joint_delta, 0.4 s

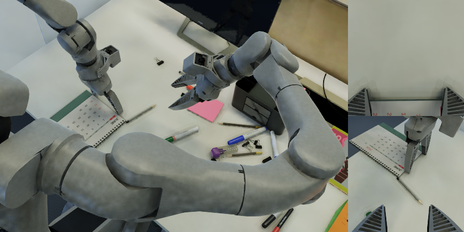R joints 0 -63 -85 -99 27 1 65, 456 -68 164, -11 63 -77, 91 38 18, 63. L joints -36 40 144 -113 -144 17 39, 424 171 16, 13 -3 -99, -22 -98 0, 109. Camera -159 -395 1074, 50 27 -82, 48 -88 1

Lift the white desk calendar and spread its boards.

R432458498464630481444501 L457564518406550436515501
